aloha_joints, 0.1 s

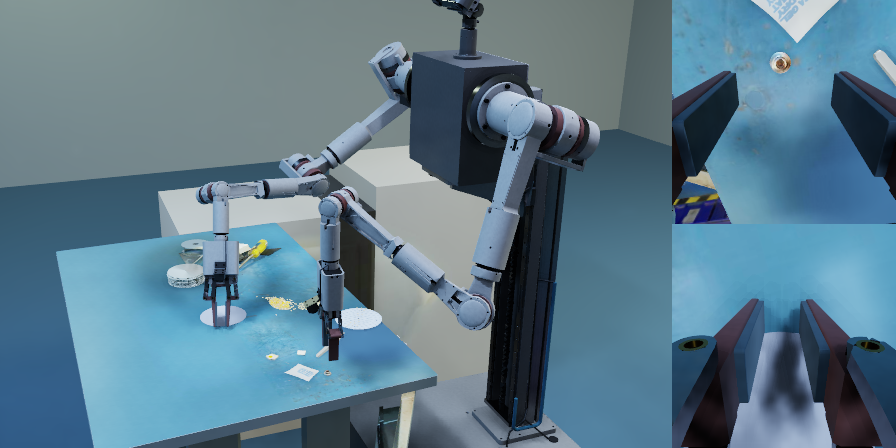R joints 147 -94 -116 -44 42 81 -53, 623 -8 18, 14 45 -88, 96 -28 1, 21. L joints -110 -80 129 -113 -23 121 -40, 448 279 59, 0 0 -100, -13 -99 0, 54. Camera 945 1676 883, -32 -88 -34, -94 34 0
[-1.923, -1.404, 2.251, -1.972, -0.402, 2.116, -0.702, 0.70, 2.563, -1.635, -2.031, -0.775, 0.736, 1.412, -0.917, 0.26]

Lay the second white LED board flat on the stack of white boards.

[-1.923, -1.404, 2.251, -1.972, -0.402, 2.116, -0.702, 0.71, 2.565, -1.617, -2.035, -0.787, 0.745, 1.446, -0.950, 0.25]
